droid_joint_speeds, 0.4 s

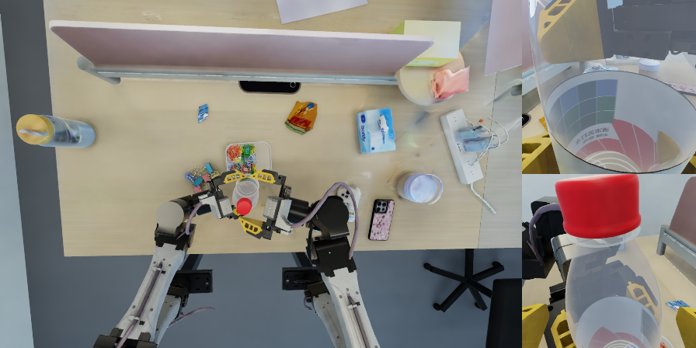R joints 12 88 57 9 -62 -18, 352 -3 262, 23 96 -16, 97 -24 -3, 94. L joints -12 99 44 48 62 5, 363 4 202, 28 -96 -6, -96 -28 1, 61. Camera 459 1 762, -10 -6 -99, 1 -100 6

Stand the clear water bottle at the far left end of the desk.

[-0.29, -0.24, -0.10, -0.33, -0.17, -0.21, 0.00, 0.09, -0.06, -0.10, 0.05, -0.04, -0.01, 0.42]
